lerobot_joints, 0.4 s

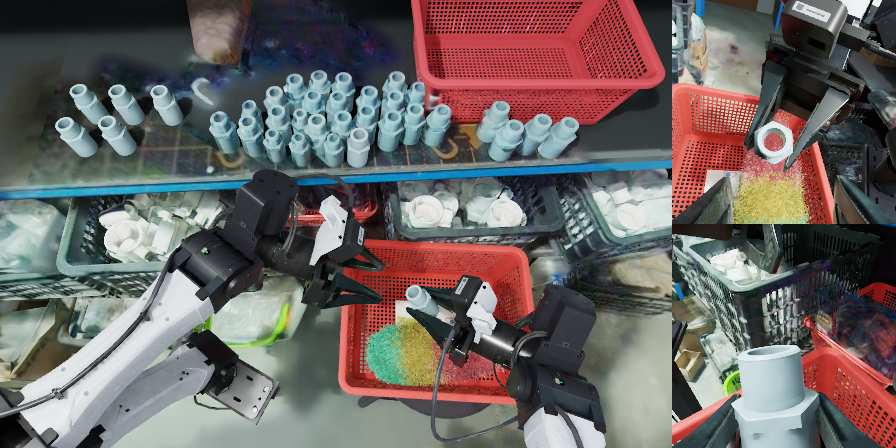R joints 9 71 43 -22 -69 -46, 236 -32 201, 8 96 -27, 100 -9 -2, 35. L joints -10 54 44 -24 61 14, 217 43 254, 25 -93 -27, -91 -32 28, 51. Camera 46 10 800, 37 20 -91, 47 -88 0
{"right_j1.pos": 9.0, "right_j2.pos": 70.8, "right_j3.pos": 43.0, "right_j4.pos": -21.5, "right_j5.pos": -69.4, "right_j6.pos": -46.2, "right_grip.pos": 36, "left_j1.pos": -9.8, "left_j2.pos": 54.2, "left_j3.pos": 43.6, "left_j4.pos": -23.7, "left_j5.pos": 61.1, "left_j6.pos": 14.0, "left_grip.pos": 51}

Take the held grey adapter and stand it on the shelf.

{"right_j1.pos": 9.2, "right_j2.pos": 70.2, "right_j3.pos": 43.0, "right_j4.pos": -21.2, "right_j5.pos": -70.2, "right_j6.pos": -45.6, "right_grip.pos": 0, "left_j1.pos": -12.2, "left_j2.pos": 54.5, "left_j3.pos": 41.5, "left_j4.pos": -14.3, "left_j5.pos": 59.7, "left_j6.pos": 11.6, "left_grip.pos": 53}
